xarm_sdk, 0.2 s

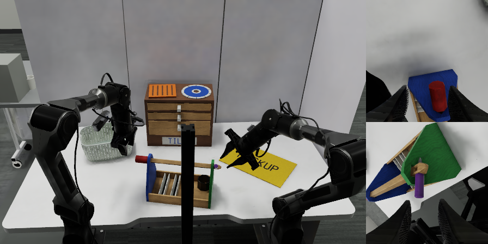R 166 -147 198, 24 53 -81, -63 -55 -55, 29. L 251 185 196, 10 -4 -99, 93 -35 11, 43. Camera -657 28 870, 84 -3 -54, -4 -100 0
right.set_servo_cartesian([166.3, -146.5, 197.9, -146.0, 11.5, -41.1])
right.set_gripper_position(250)
left.set_servo_cartesian([250.9, 184.8, 196.2, 173.8, 0.2, 69.1])
left.set_gripper_position(366)

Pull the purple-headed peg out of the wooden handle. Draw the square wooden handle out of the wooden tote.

right.set_servo_cartesian([169.7, -137.0, 200.2, -145.9, 14.2, -42.5])
right.set_gripper_position(240)
left.set_servo_cartesian([253.0, 168.6, 191.5, 176.0, 2.6, 72.5])
left.set_gripper_position(359)
